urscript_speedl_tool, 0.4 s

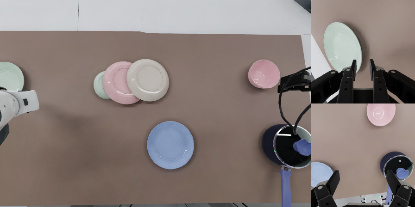R 384 427 105, 4 100 2, 99 -3 -15, 88. L -531 654 136, -47 83 30, 67 56 -49, 28. Camera 755, 2 99 17, 100 -2 0

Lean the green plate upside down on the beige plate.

speedl(in_tool([0.000, 0.000, 0.000, 0.00, 0.00, 0.00]), a=5) # right
rq_move(0) # right
speedl(in_tool([-0.036, -0.017, 0.053, 0.11, 0.05, 0.07]), a=5) # left
rq_move(174) # left
